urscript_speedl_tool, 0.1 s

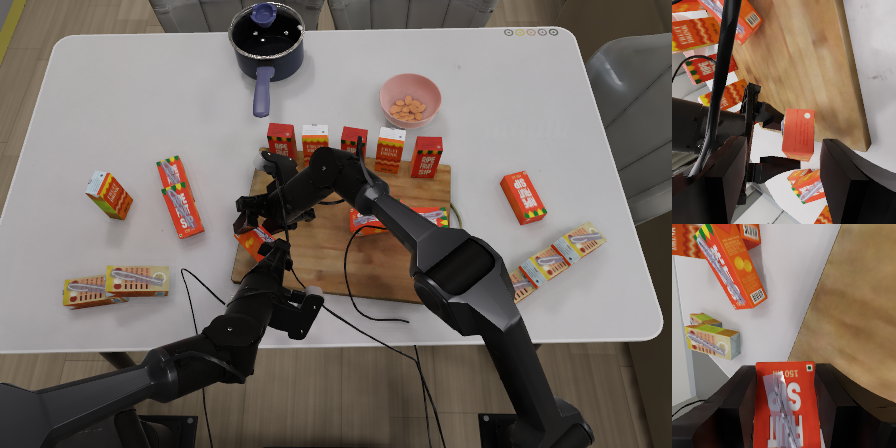R -150 787 365, -67 74 -12, 71 67 20, 41. L -105 722 272, 8 68 73, -46 68 -57, 55. Camera 863, 0 90 43, 100 0 0

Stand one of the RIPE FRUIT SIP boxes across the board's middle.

speedl(in_tool([0.000, 0.000, 0.000, 0.00, 0.00, 0.00]), a=5) # right
rq_move(144) # right
speedl(in_tool([0.000, 0.000, 0.000, -0.03, 0.02, -0.01]), a=5) # left
rq_move(82) # left
